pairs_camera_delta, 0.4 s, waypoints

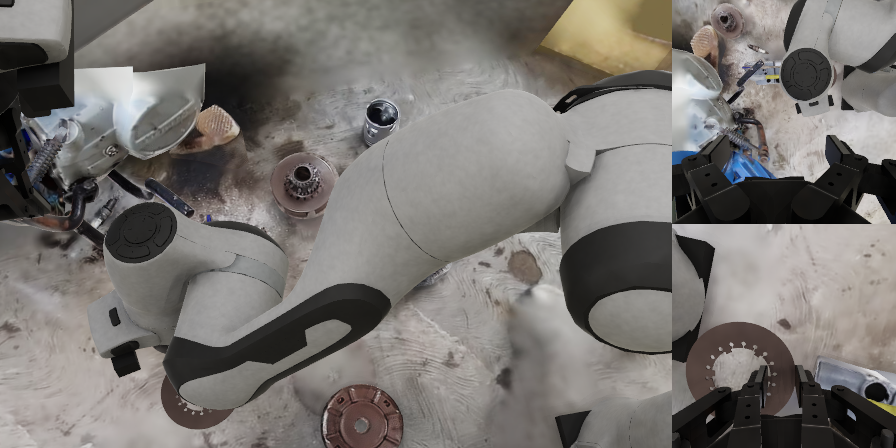R -197 183 918, -4 54 84, -41 -78 47, 25. L -246 -54 560, 0 38 93, 15 92 -37, 85. Camera 1019, 0 -38 -93

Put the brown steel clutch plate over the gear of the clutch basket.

R: position x=+133 y=-80 z=+27 rotation rx=+4.9 ry=+7.5 rz=+23.2 grip=-25
